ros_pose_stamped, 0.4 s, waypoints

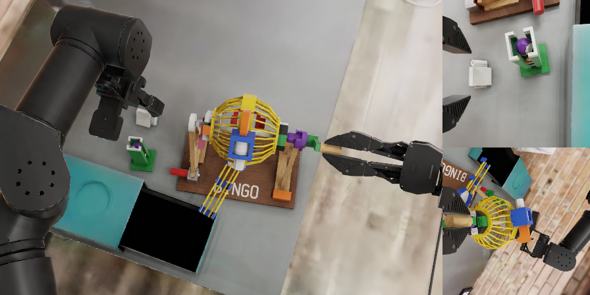R 422 -156 241, 33 90 -30, 85 -15 50, 17. L 582 215 74, 15 -9 -98, 31 95 -4, 61. Camera 154 42 1013, 33 0 -94, -1 -100 0
right_pose: {position: {x: 0.4215, y: -0.1557, z: 0.2410}, orientation: {x: -0.511, y: -0.622, z: -0.560, w: 0.195}}
right_gripper: {position: 0.0169}
left_pose: {position: {x: 0.5823, y: 0.2148, z: 0.0739}, orientation: {x: 0.157, y: 0.984, z: -0.035, w: 0.082}}
left_gripper: {position: 0.0609}

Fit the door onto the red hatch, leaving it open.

right_pose: {position: {x: 0.4215, y: -0.1556, z: 0.2409}, orientation: {x: -0.511, y: -0.622, z: -0.560, w: 0.195}}
right_gripper: {position: 0.0112}
left_pose: {position: {x: 0.5871, y: 0.2153, z: 0.0390}, orientation: {x: 0.161, y: 0.984, z: -0.031, w: 0.071}}
left_gripper: {position: 0.0553}
